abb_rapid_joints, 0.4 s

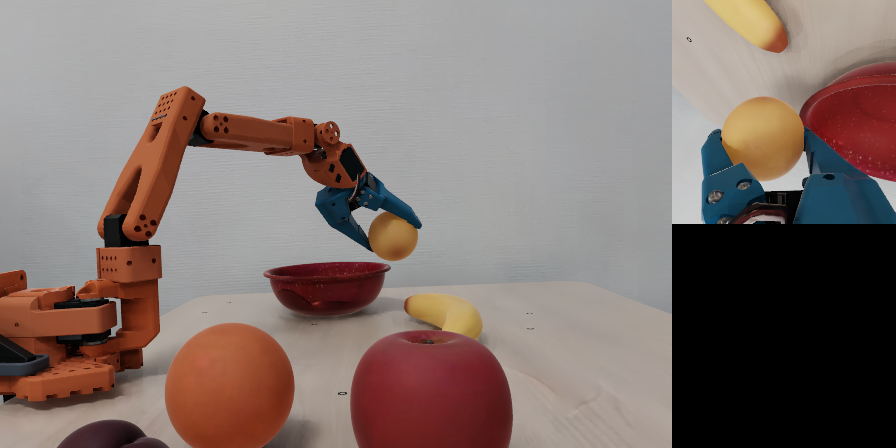R joints -48 29 -26 48 -54, 238 247 94, 44 46 -77, -90 25 -37, 55. Camera 225 -461 138, -6 100 -3, 100 6 -5
MoveAbsJ [-47.6,28.6,-25.9,48.3,-54.0], vmax, fine, tool0;
g_MoveTo 55.3;

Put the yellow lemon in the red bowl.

MoveAbsJ [-56.0,33.3,-34.7,51.8,-56.3], vmax, fine, tool0;
g_MoveTo 14.2;
